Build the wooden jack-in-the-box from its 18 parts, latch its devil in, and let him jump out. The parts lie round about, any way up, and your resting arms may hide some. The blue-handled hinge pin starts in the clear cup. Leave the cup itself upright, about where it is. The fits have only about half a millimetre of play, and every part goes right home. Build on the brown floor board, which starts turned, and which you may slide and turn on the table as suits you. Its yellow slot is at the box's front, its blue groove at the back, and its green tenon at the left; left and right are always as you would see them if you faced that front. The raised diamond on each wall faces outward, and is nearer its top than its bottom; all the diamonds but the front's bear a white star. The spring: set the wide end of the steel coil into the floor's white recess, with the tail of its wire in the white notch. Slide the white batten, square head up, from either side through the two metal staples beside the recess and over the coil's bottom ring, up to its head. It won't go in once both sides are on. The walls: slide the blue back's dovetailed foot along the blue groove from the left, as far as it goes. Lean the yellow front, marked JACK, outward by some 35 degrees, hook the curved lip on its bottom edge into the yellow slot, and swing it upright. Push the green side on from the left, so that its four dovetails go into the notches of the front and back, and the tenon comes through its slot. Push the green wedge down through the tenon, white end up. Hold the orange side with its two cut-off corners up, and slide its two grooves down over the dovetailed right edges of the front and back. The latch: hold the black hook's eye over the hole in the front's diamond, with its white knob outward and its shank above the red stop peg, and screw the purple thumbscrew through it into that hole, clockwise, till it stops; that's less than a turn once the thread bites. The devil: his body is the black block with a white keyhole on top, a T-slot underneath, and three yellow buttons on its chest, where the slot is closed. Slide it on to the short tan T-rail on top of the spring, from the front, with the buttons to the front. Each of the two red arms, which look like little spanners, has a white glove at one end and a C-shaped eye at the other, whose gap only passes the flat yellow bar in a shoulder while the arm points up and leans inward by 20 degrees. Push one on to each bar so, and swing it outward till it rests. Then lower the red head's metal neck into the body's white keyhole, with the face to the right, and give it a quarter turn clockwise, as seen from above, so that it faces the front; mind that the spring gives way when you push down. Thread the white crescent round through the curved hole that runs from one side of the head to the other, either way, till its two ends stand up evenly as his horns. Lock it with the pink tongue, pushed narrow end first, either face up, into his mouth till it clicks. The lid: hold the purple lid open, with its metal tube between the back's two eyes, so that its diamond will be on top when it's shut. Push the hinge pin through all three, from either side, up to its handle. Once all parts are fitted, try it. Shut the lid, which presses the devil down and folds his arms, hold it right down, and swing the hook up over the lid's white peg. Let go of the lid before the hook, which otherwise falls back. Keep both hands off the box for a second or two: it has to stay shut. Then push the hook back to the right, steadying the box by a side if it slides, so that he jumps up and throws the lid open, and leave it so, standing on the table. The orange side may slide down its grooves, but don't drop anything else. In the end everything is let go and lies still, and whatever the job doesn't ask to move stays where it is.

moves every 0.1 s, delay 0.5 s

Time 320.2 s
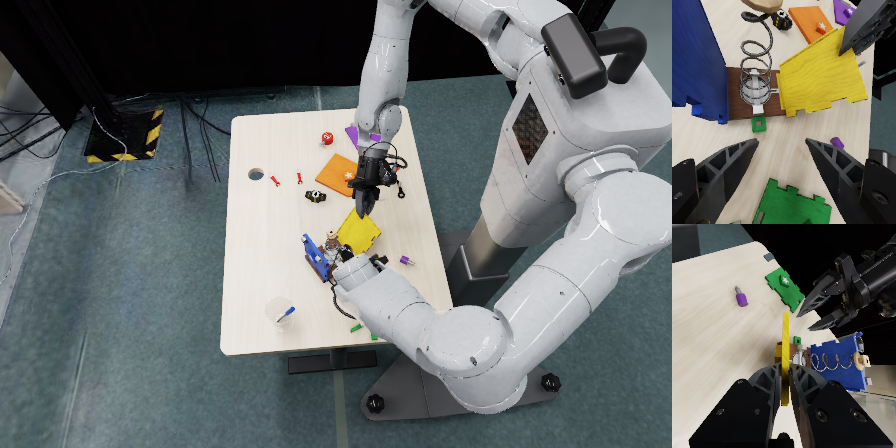C560 R513744393486571431434442453008e536627470 L512754361505587550586471542059e542644280

hold
hold
hold
hold
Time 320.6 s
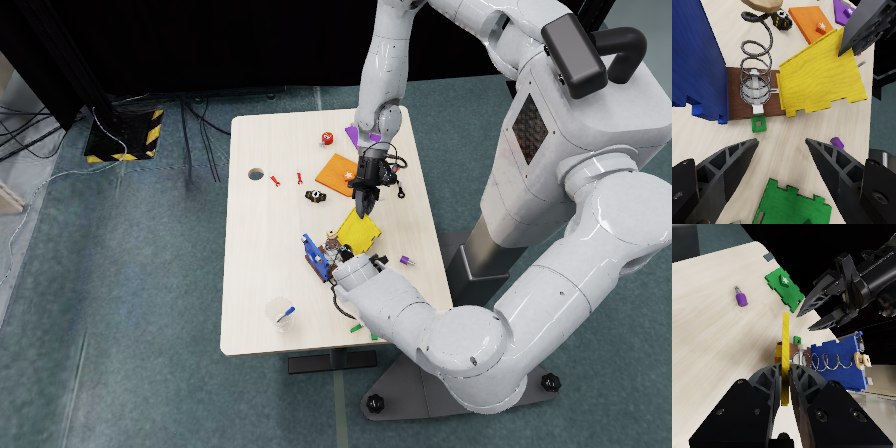C560 R513744393486571431434441453008e535627469 L512754361505587550586471542059e542644280

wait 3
R497500499501500498493
R496499498502500496493
R496498498503499496493
R496498498504499496493
R496497498504500496493
R496498498503500496493
R496498498503499496493
R496498498503499495493
R496498498504500495493
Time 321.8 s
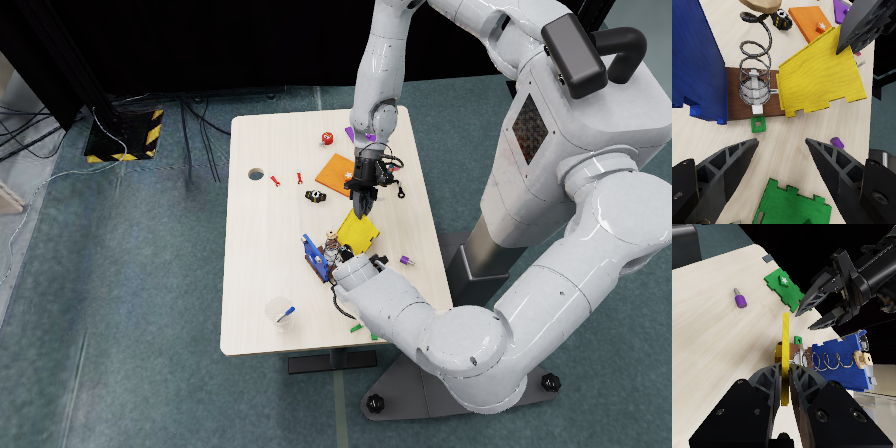C560 R512744392490573433431447452008e534625468 L512754361505587550586471542059e542644280

R496498498504500496493
R496499498503499496493
R496499498503499496493
R497499499502500498493
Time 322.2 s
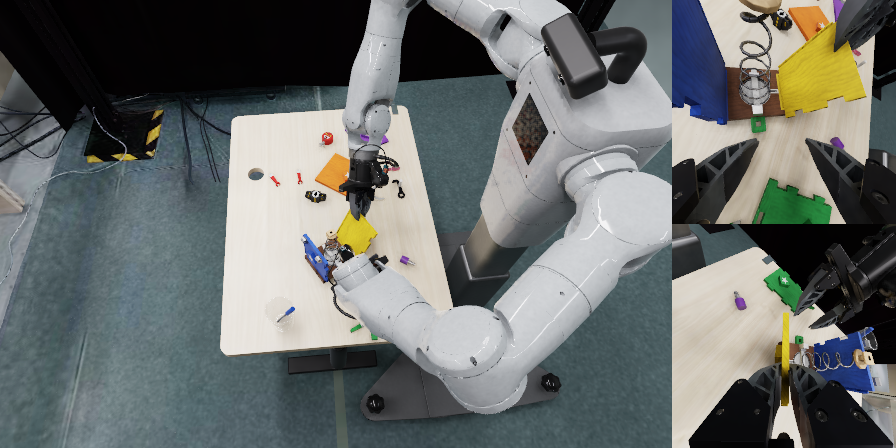C560 R511743391495577436427454449008e533623465 L512754361505587550586471542059e542644280

R497499498503500497493
R497499498503500496493
R496499498503499496493
R496500498503500496493
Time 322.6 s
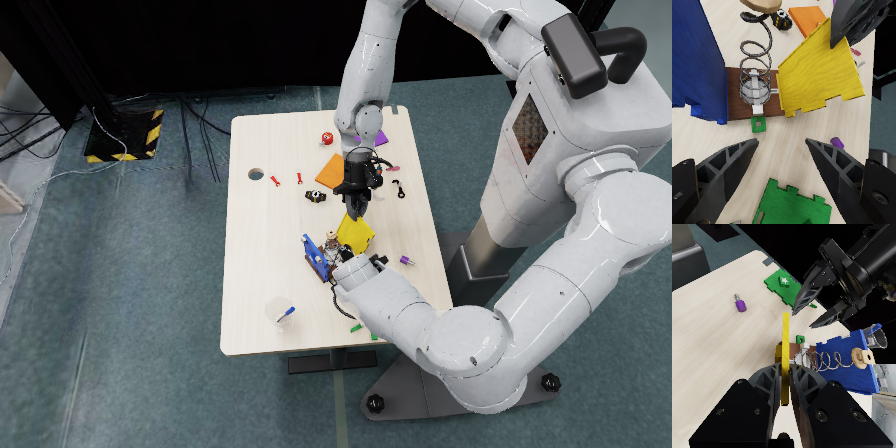C560 R509742390501580440424461447008e531621462 L512754361505587550586471542059e542644280

R496500497504500496493
R496500497504500496493
R497500499502499497493
R497500499502499497493
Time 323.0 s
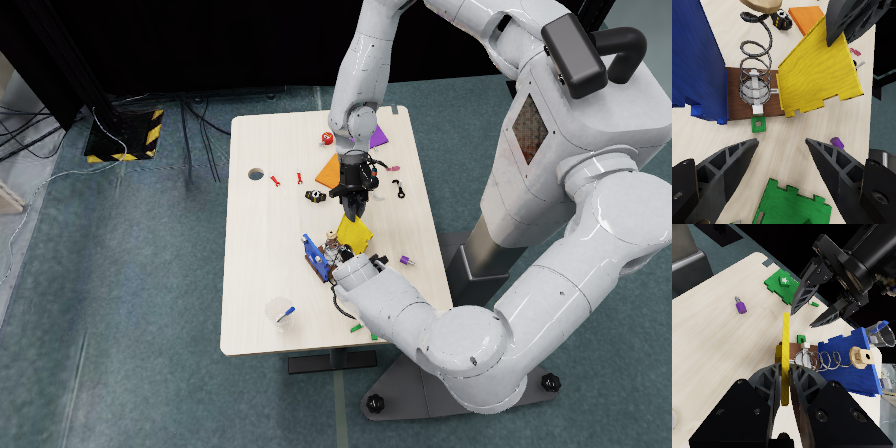C560 R508742390505582443422467446008e529620459 L512754361505587550586471542059e542644280

R497500498503500496493
R496500498504500496493
R496500498503500496493
R496501498503500496493
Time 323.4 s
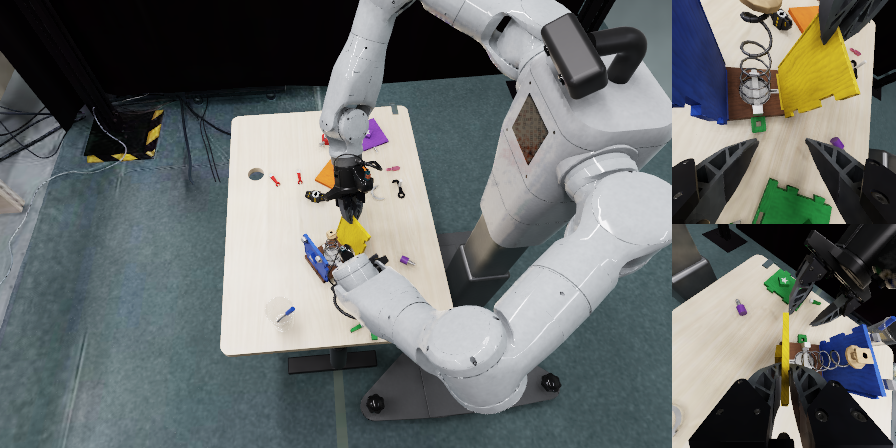C560 R507741389510584447421474445008e527620456 L512754361505587550586471542059e542644280

R496501498504500495493
R497501498503500497493
R497501499502499498493
R497501498503500496493
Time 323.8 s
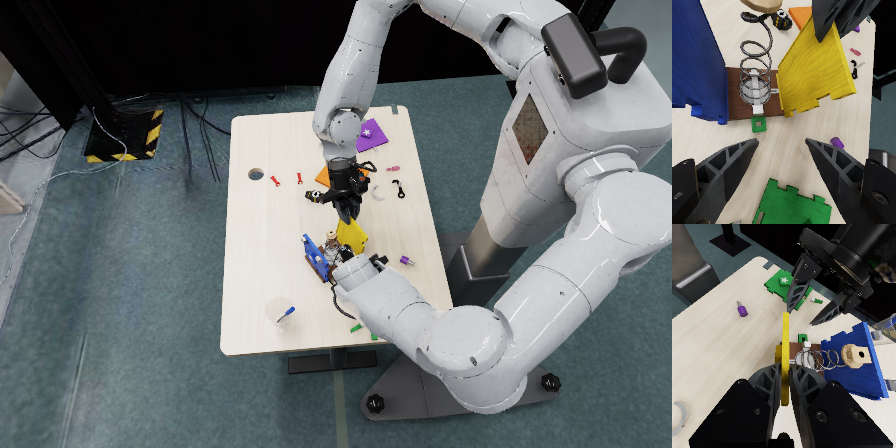C560 R506741388515585450419481444008e526620453 L512754361505587550586471542059e542644280

R496501498503500496493
R496501498503500496493
R496501498504500496493
R496501497504499495493
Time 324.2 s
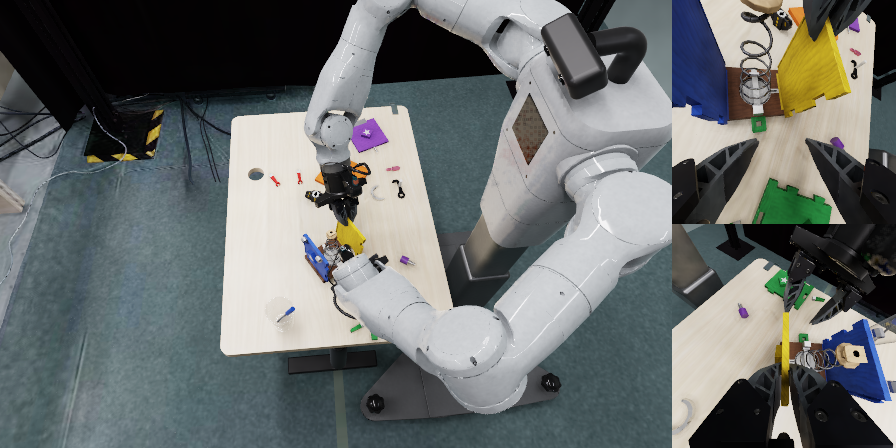C560 R504741387520586453419488443008e524620449 L512754361505587550586471542059e542644280

R497501499502499497493
hold
hold
hold
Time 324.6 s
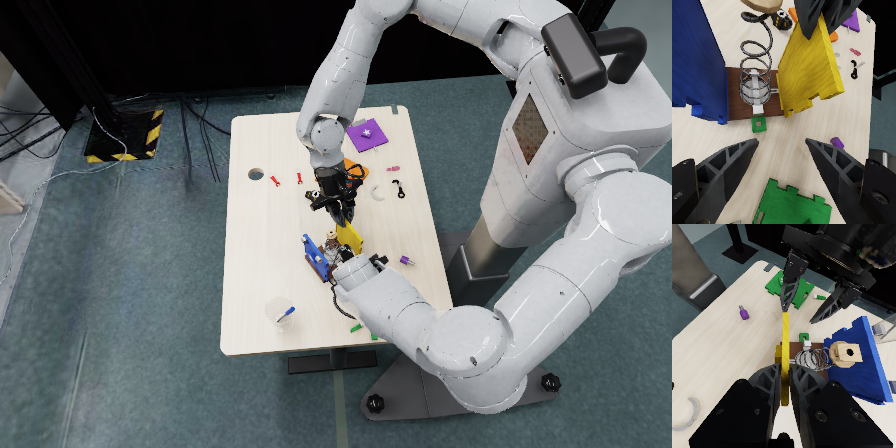C560 R503741386525587457418495443008e523621446 L512754361505587550586471542059e542644280

hold
hold
hold
hold
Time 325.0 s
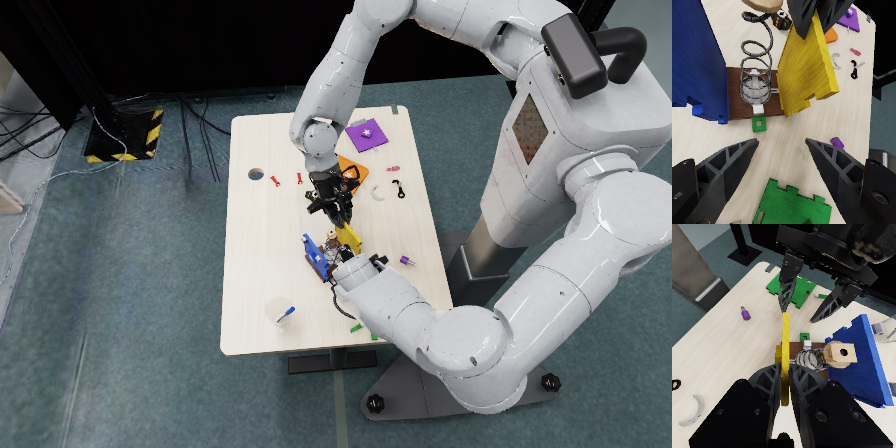C560 R502741386528587459418500442008e522622443 L512754361505587550586471542059e542644280

hold
hold
R500501500500500500514
R500501500500500500508
R500501500500500500505
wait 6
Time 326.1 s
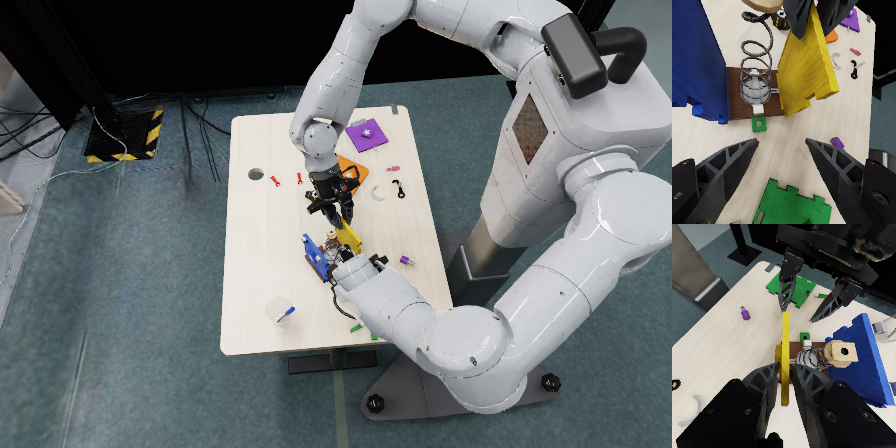C560 R502741386528587459418500443016e522622443 L512754361505587550586471542059e543643279

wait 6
R499495502 L501489492
R497489505 L501479485
R495485507 L500472480
R495484507 L501470480
R496484506 L501470479
R503473496 L502464475
R510463486 L502457470
R514455478 L501454469
R516452475 L501454469
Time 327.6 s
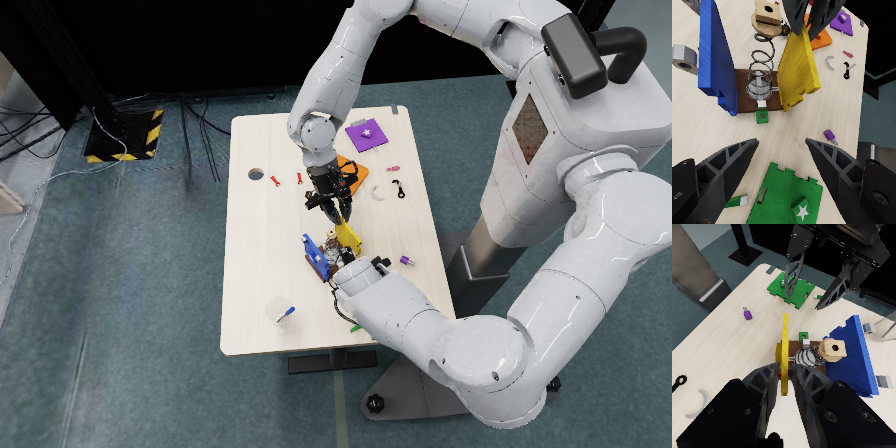C560 R501737387529587460418500442016e523620444 L512746355505586550586471542059e546638274

R514459478499500501533 L501462475
R511467482499500501533 L499470480
R506482491500500500520 L500484490
R502493496 L499495497
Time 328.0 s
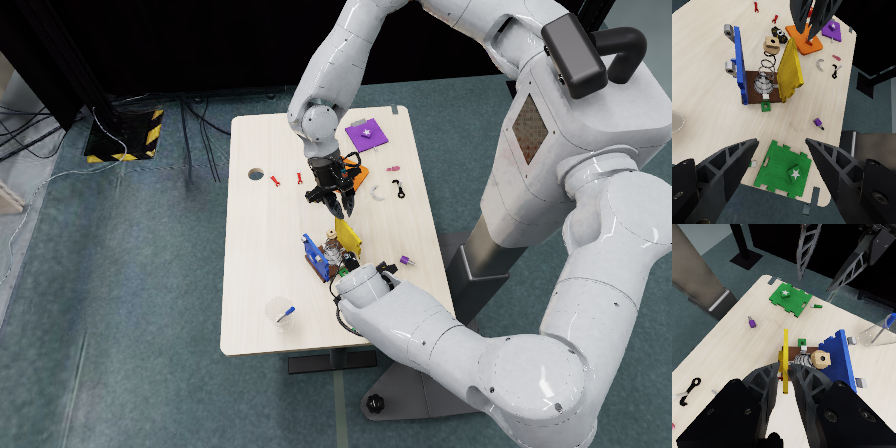C560 R503726384529587460418501443016e525612446 L514731344506586550586471541059e556629266

hold
hold
hold
L500500496e502498499
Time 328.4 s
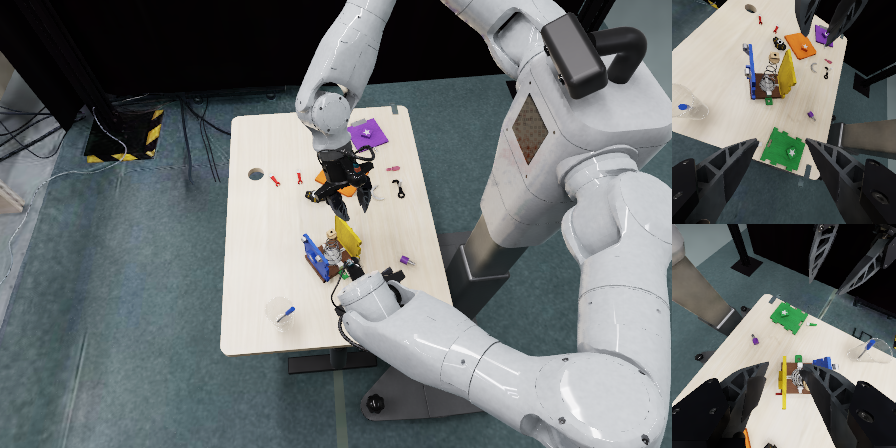C560 R508712377528587459418500443046e529603447 L514717335505586550586471541059e566623260

L499500486497499502500e506495498
L496499473495498504500e513491496
L496498464494497504500e518488494
L496497457494497505500e523487493
L498496453494497506500e528488493
L501496453495496506500e531491492
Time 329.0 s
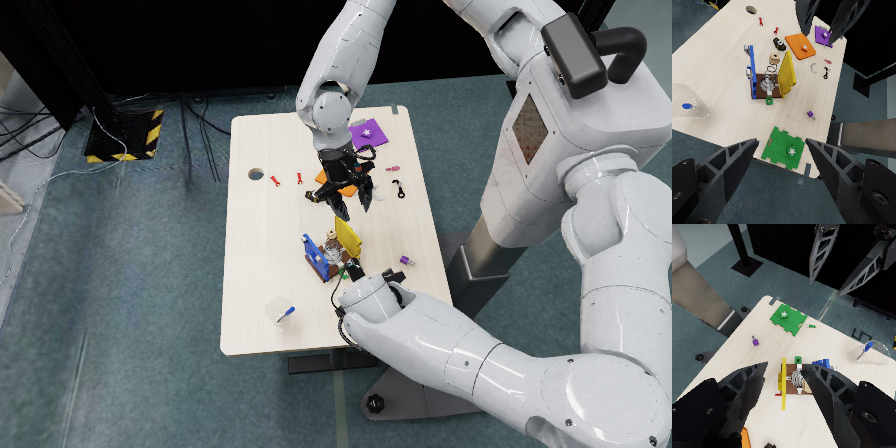C560 R509711376528587459418500443047e529602446 L514717333504587549586472542059e568622259

L504497458496496506500e532495493
L506498464497496506500e532499494
L507499472499497505500e529503495
L507500480500499504500e525507495
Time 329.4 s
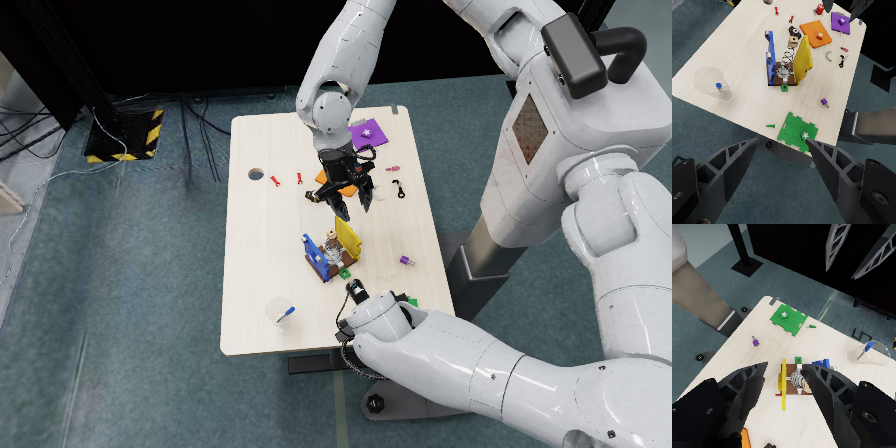C560 R509711376528587459418500443047e529602446 L512716318497591542587482547060e575618257

L506502488501500504500e521509496
L505502495502500503500e516508497
L505502498502500502500e512507498
L502501499e507505499
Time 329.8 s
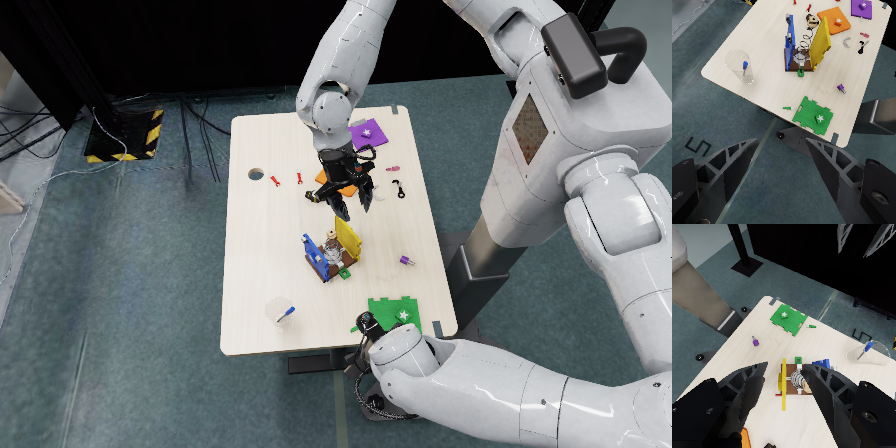C560 R509711376528587459418500443047e529602446 L514716302487592536585492552060e587617254

Le503502500
hold
hold
hold
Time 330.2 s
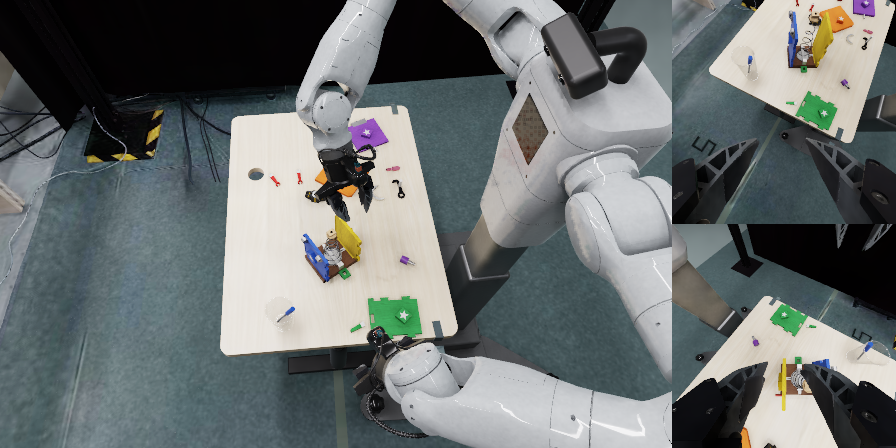C560 R509711376528587459418500443047e529602446 L516717297483591537585495552060e595619253

hold
R500506498501499501500e497502495
R502521490505498502500e490509482
R507540478510496503500e482519463
R517555463511493504500e478531447
R529563451510491505500e480541437
R543565442508489505500e486548433
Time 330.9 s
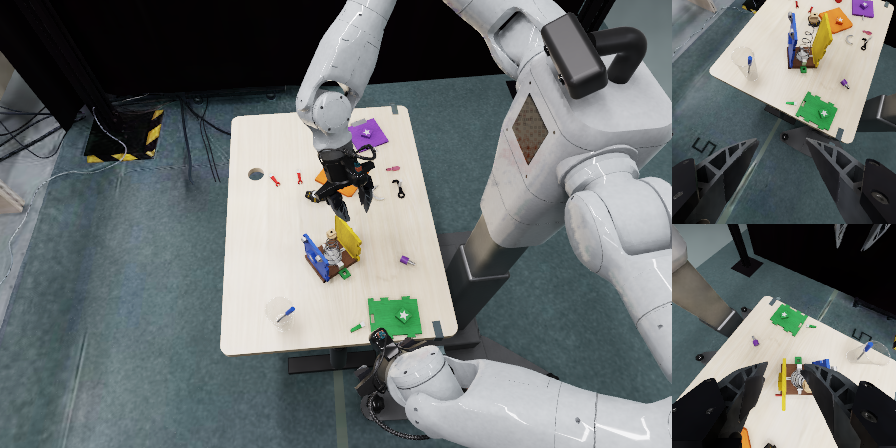C560 R509711376528587460418500443047e528603445 L517717297482591538585495552060e596620253

R554559437505488505500e495550434
R558547438502489504500e503547441
R553533448500491503500e508537455
R536519466499494501500e507524472
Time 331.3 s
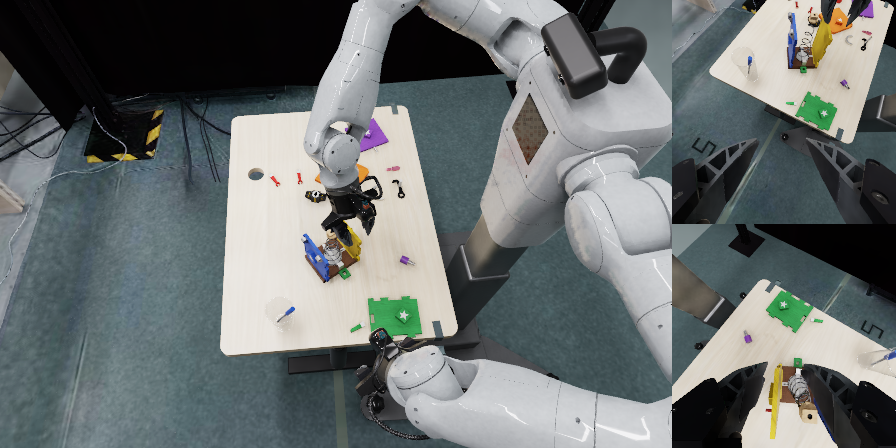C560 R512728366524593473421502438047e523610430 L517717297482591538585495552060e596621253

R516508486e503510489
R501502497
hold
hold
